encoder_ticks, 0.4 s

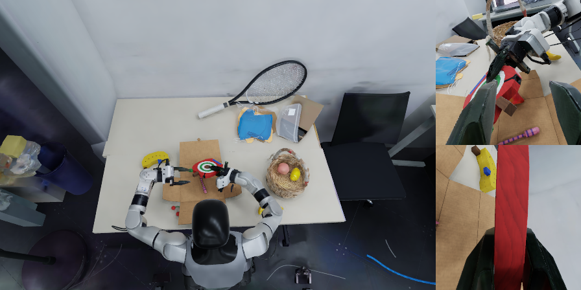R joints -54 -42 39 18 -4 -29 22, 358 5 135, 43 88 -18, 49 -6 87, 14. L joints -64 74 -47 18 -70 -10 -77, 295 101 214, 4 -99 -16, -98 -1 -18, 44. Camera -118 -13 1174, 50 -2 -86, -5 -100 -1
1436,1572,2490,2249,2003,1720,2301,14,1322,2889,1511,2251,1247,1931,1177,44

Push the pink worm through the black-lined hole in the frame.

1442,1584,2475,2207,1754,1797,2165,0,1437,2940,1489,2057,1257,1937,1517,44
